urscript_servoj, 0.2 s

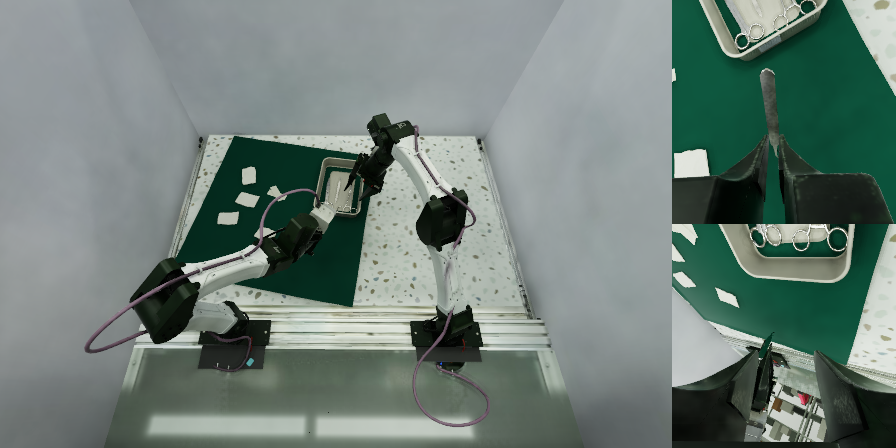R joints 22 134 136 -81 -25 45, 392 -41 161, 0 45 -89, -35 -84 -42, 54. L joints -47 75 38 -2 -17 0, 273 89 100, 72 -32 -61, -53 -82 -20, 9. Camera -167 14 962, 49 0 -87, 1 -100 0
servoj([0.3901, 2.3375, 2.3749, -1.4158, -0.4332, 0.7857]) # right
rq_move(94) # right
servoj([-0.8160, 1.3157, 0.6676, -0.0343, -0.3031, 0.0018]) # left
rq_move(228) # left

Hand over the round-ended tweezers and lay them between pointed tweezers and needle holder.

servoj([0.3551, 2.2336, 2.2524, -1.4806, -0.6546, 0.7939]) # right
rq_move(93) # right
servoj([-0.8771, 1.2563, 0.5479, 0.3458, -0.3467, 0.2000]) # left
rq_move(255) # left
